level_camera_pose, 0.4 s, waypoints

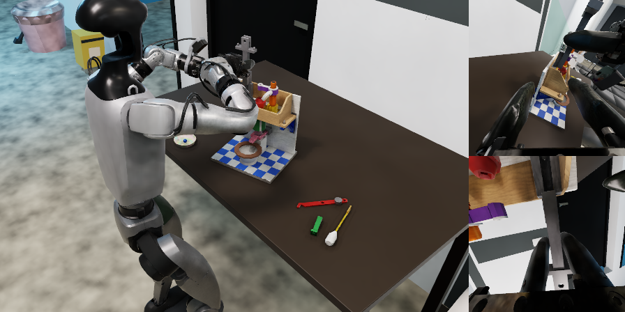R 37 496 1105, 53 24 81, -83 -1 55, 16. L -41 557 1152, 93 18 -31, -23 -36 -90, 52. Camera 783, 0 60 80, 100 0 0
R509624526553524581417499555016 L490639538593518469477464410052

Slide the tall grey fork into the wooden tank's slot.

R509624526554523581417499555000 L489639538593518469477463410052
